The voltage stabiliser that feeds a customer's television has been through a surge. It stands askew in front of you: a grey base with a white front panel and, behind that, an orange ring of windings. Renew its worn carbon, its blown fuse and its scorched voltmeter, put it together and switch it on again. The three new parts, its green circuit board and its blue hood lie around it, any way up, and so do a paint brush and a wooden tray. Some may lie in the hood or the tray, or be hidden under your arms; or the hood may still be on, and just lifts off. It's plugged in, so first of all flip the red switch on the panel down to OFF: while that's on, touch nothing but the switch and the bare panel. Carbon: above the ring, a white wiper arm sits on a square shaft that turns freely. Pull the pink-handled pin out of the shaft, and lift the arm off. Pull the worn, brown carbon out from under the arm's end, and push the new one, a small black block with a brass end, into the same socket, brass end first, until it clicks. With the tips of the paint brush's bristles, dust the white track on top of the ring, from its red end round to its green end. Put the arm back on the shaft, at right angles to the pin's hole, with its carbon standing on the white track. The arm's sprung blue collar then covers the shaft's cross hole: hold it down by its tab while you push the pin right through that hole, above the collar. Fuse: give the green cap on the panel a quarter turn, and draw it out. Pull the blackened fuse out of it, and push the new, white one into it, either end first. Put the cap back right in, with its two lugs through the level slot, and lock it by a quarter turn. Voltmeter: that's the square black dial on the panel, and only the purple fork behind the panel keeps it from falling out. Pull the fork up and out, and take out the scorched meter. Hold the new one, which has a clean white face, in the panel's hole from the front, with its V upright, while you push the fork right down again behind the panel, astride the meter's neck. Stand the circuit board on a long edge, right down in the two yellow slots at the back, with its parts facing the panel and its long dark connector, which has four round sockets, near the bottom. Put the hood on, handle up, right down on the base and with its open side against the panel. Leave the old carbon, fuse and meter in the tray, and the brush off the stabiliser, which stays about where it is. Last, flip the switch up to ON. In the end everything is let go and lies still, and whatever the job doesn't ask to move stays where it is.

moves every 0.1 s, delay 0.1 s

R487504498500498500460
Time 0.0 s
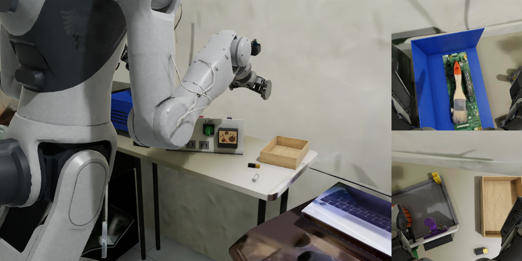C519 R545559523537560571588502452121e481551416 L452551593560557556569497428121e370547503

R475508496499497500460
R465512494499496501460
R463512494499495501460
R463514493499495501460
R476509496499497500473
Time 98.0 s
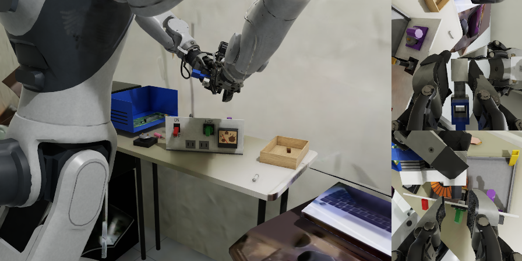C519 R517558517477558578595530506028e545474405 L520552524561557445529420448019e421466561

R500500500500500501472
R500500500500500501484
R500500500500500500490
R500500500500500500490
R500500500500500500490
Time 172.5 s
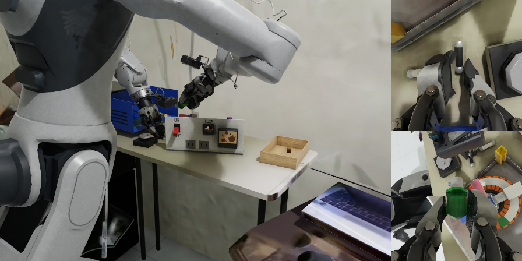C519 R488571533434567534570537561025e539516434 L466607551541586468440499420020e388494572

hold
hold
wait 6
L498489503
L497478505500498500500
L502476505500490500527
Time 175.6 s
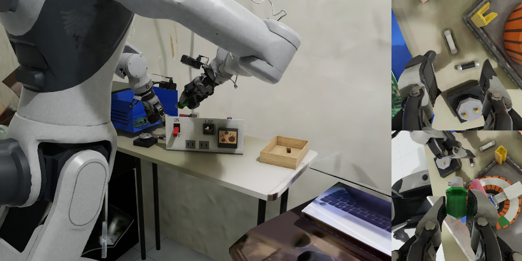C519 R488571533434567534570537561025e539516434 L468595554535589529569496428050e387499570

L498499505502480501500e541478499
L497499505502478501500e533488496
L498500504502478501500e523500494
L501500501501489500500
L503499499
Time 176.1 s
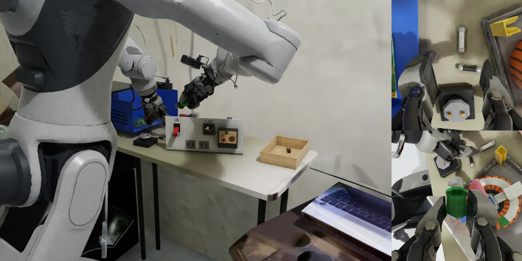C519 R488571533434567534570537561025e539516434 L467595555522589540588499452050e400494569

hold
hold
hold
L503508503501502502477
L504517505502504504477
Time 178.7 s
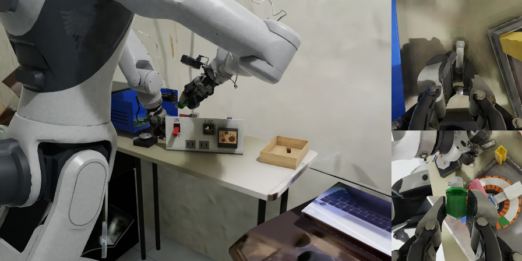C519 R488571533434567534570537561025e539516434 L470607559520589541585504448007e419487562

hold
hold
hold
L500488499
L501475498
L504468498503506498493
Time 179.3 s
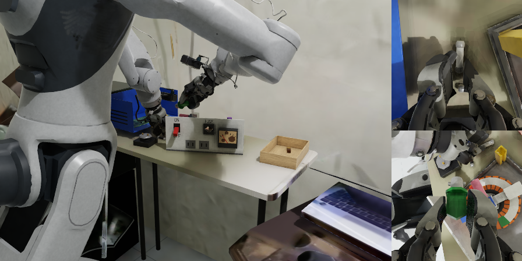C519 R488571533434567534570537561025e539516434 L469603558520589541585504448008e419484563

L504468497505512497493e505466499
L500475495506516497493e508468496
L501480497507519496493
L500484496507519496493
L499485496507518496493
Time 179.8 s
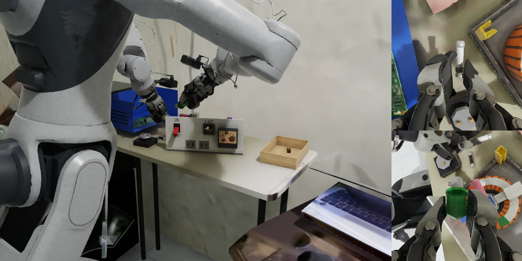C519 R488571533434567534570537561025e539516434 L470591557538583541568505427008e420472563

L499485495507518496493
L499485495507518497493
L500486495507519497493
L500486496507519496493
L499488496506518496493
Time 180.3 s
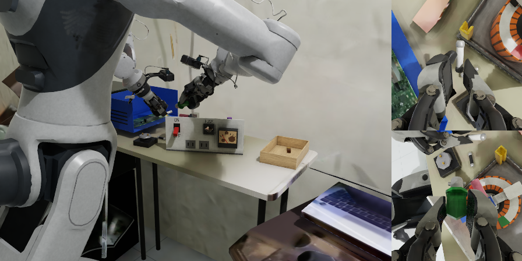C519 R488571533434567534570537561025e539516434 L471584554557574535541511409008e421465561

L500490496506518496493
L501491496507518496493
L500492495507518496493
L500494494507519496493
L500495495507519496493
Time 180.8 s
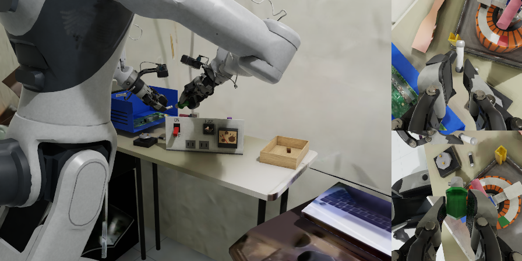C519 R488571533434567534570537561025e539516434 L471579551572566521510519402008e424461558

L501497495507518496493
L502498496507518496493e513503489
L502500495507518496493e514505489
L502501494507518496493
L502501494507519496493
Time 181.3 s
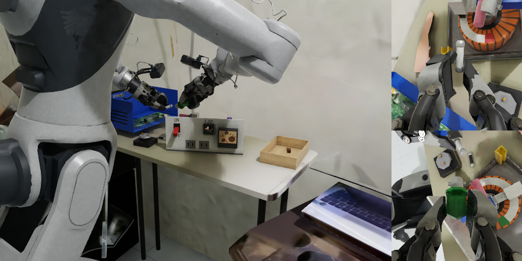C519 R488571533434567534570537561025e539516434 L473578548581559502480531407007e429462554

L502501494507519496493
L503500495506514497493
L504500495504510498493
L505499494503508498493
L504499496502506498493e497501503
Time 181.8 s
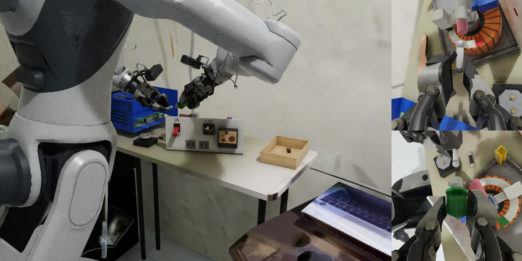C519 R488571533434567534570537561025e539516434 L474578545583555488461540417007e432464552

L502499497501503499493e495500505
hold
hold
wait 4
L505500498499500499493
L509499496498499499493
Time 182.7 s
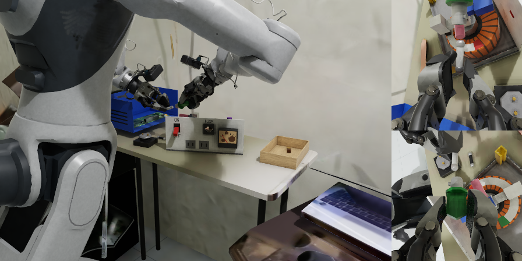C519 R488571533434567534570537561025e539516434 L475577545583554486460541418007e432464552

L510498494
L508497494
L507496494
L506496495e497496502
L505498496e495497504
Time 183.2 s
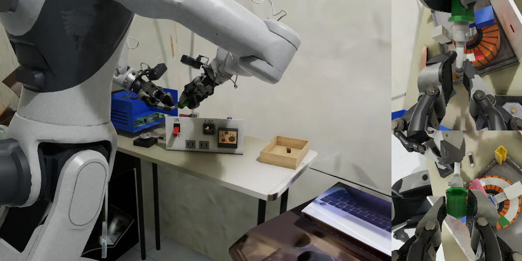C519 R488571533434567534570537561025e539516434 L479576542583554486460540418007e432463551

L505497497
L506496495
L505496496
L505497496
L505497497
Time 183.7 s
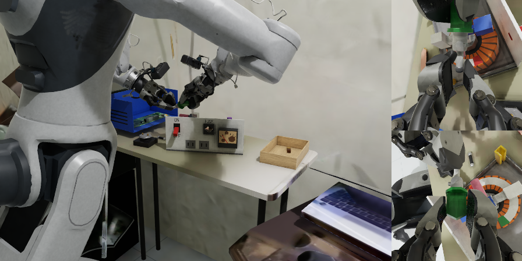C519 R488571533434567534570537561025e539516434 L481575541583554487461540417007e431462552

L504498497
L504498497e497499503
L503498497e497500503
L503497497
L503498497
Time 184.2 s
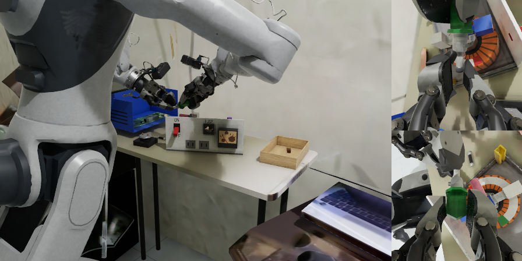C519 R489571533434567534570537561025e539516434 L481575541583555487461540417007e431461552

L503498497
L503497497
L503497497
L503498497
L503498497
L503498497
L503497497
L503497497
L501499499
L499500501
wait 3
L500500500500501500521
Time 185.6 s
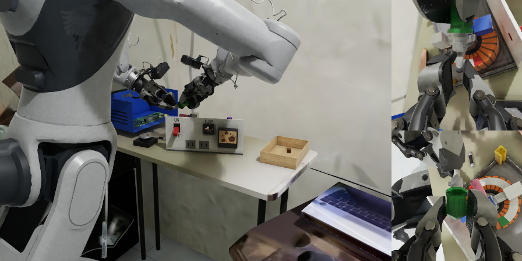C519 R488571533434567534570537561025e539516434 L480575541583554486461540417007e431462553

L500500500500500500521
L499501501500500500517
L499501501
hold
L499501501
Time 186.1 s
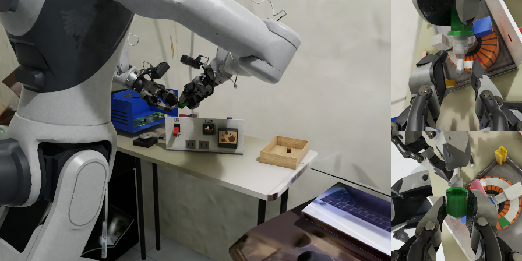C519 R488571533434567534570537561025e539516432 L481575541583553486460540418027e430462554

L499501501
L499501501
L499501501
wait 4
R510495492 L491506507
R519490485 L483511515
R522491479503505498490 L477503522498496502500
R519494476506510496490 L476491524496492502500
R512498475505510497490 L482487520496492501500
R509500476505509498490 L482485520496491502500
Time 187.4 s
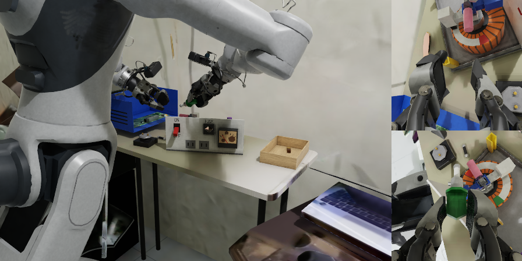C519 R496567524440567545577531556025e541511419 L471575550583555490466536413027e425460557

R508500478506510497490 L481481521495489502500
R507502477506511497490 L480478524495488502500
R507502474507512497490 L478480524494487502500
R509502471507513496490 L477482525494485502500
R506503476505510497490 L482488518496489502500
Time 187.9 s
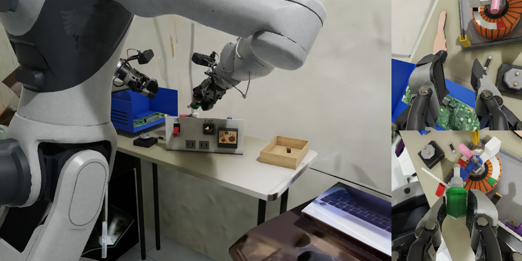C519 R501567514456562565589519541025e539502400 L460566561581558503485525404027e416450560

R506503474506511498490 L482490517495488502500e489486499
R508502471508514497490 L477490521493484503500
R508508467507516496490 L474491524492483503500
R507510469508516496490 L474492523492483503500
R503517475508516496490 L474493522493482503500
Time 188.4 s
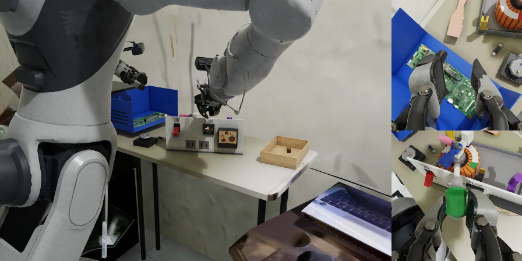C519 R507568503480552583598508519025e536491389 L449562571575564516510512401027e408443560

R502523481508516497490 L475493521493482503500
R496527490508513498490 L478494519493484503500
R495528496506511499490 L482494516494487502500
R494524499505509500490 L486495513496490502500
R495515500504506500490 L490497508498494501500
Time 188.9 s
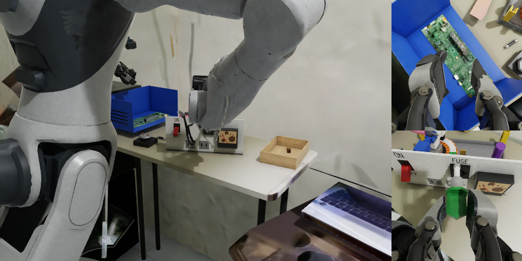C519 R509579498504541591600501496025e534498389 L438560580566570527535503406027e401436559

R496513501503504499490 L493498506498495501500
R498511502503504499490 L493498506497495501500
R497510501502504500490 L494498506498495501500
R497508501502503500490 L494498505499496500500
R498508501502503500490 L495498504498497500500
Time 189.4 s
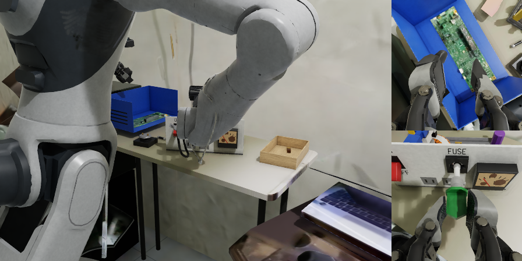C519 R508584499511537592599499489025e533506391 L435559583563572530543500410027e398434559

R498508501502503499490e499511507 L495499504498497501500
R498508501502503500490e499510507 L495498505499497501500
R498505503502502500490 L496498504499497500500
R500502502 L498499502
hold
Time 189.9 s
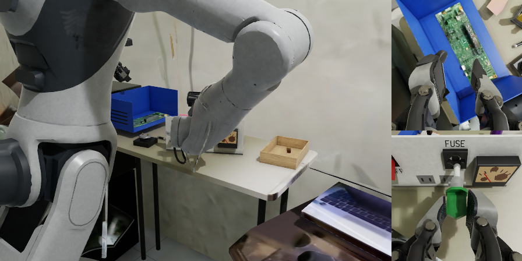C519 R508587499515535592599499484025e532510393 L433558585561573531547498412027e397433558

hold
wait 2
R499501505502500500490
R500502510504500501490
R500501511
R502500510
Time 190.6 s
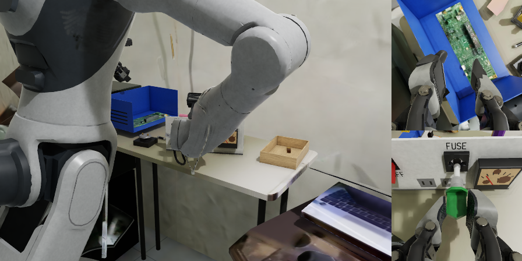C519 R508588501515532593599500484025e531512394 L433558584561573530547498412027e397433558

R502499510
R502499510
R502498509
R502498509
R502499507
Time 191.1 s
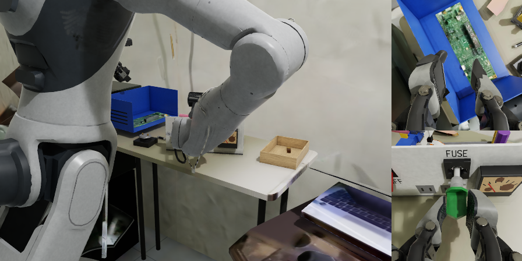C519 R509588505515532593599500484025e531514396 L433558584561573530547498412027e397433558

R501499505
R501499503
R501499502
R501499501
R501499501
R501499501
R501499501
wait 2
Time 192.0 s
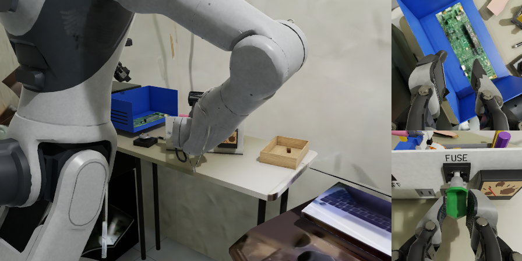C519 R509588506515532594599500484025e531515397 L433558584561573530547498412027e397433558

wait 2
R501500503
R501500506
R501499508
R501499508
R501500505
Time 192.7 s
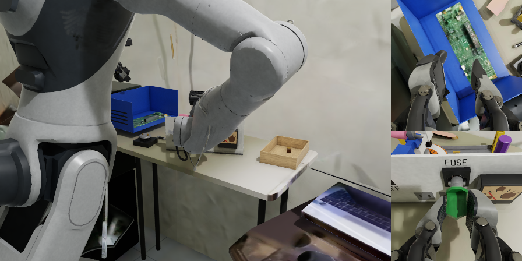C519 R509588509515532594599500484025e531516398 L433558584561573530547498412027e397433558

R501500505
R501500506
R501500504
hold
hold
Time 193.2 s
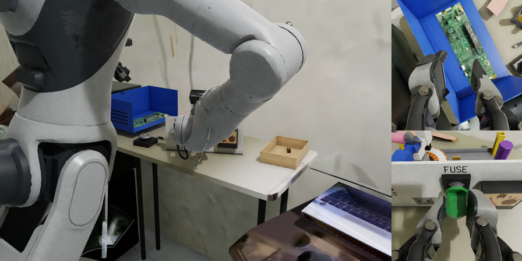C519 R510588510515532594599500484025e531516399 L433558584561573531547498412027e397433558

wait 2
R500500502
R501500505
R501500506
R501500506
R501500504
hold
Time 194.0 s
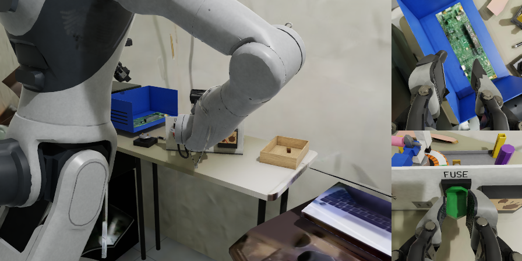C519 R510588512515532594599500484025e531517399 L433558584561573531547498412027e397433558

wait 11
R500500502501499507490
R500500502501499514490
R500500501502500516490
R500500500503500517490
R500500500503500518490
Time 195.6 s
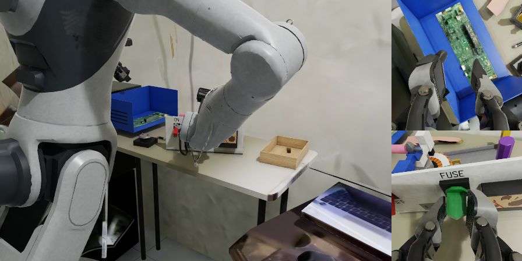C519 R510587513507531595596523485025e532516399 L433558584561573531547498412027e397433558

R500500500502500517490
R500500500502500517490
R500500500503500518490
R500500500503500518490
R499500499503500517490
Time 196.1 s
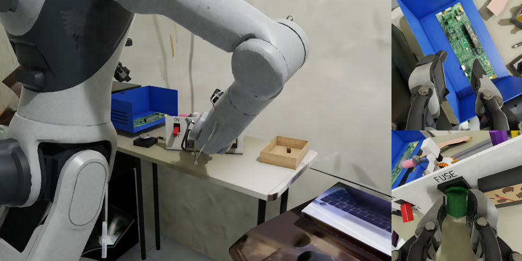C519 R510587513497527596584553487025e532515398 L433558584561573531547498412027e397433558

R499501499503500517490
R499501499502500518490
R499501499502500518490
R499502499502500517490
R499503499502500519490
